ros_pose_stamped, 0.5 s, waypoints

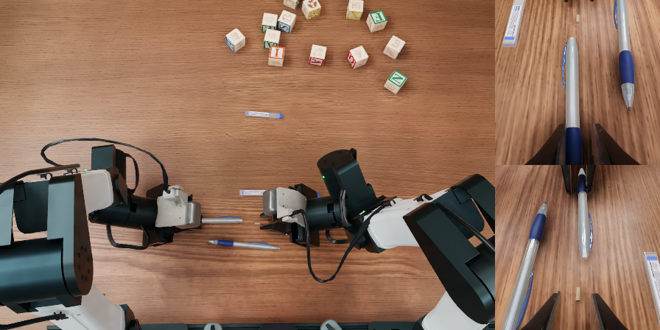R 211 11 23, 0 83 -56, 100 -1 -3, 22. L 214 144 13, -2 -79 -62, -100 2 1, 20. Camera 30 54 898, 32 -1 -95, -1 -100 0
right_pose: {position: {x: 0.2113, y: 0.0115, z: 0.0231}, orientation: {x: -0.633, y: -0.615, z: -0.326, w: 0.340}}
right_gripper: {position: 0.0219}
left_pose: {position: {x: 0.2144, y: 0.1442, z: 0.0134}, orientation: {x: 0.633, y: -0.639, z: 0.302, w: 0.315}}
left_gripper: {position: 0.0196}

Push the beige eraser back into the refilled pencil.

right_gripper: {position: 0.0220}
left_pose: {position: {x: 0.2141, y: 0.1451, z: 0.0152}, orientation: {x: 0.632, y: -0.635, z: 0.308, w: 0.321}}
left_gripper: {position: 0.0192}
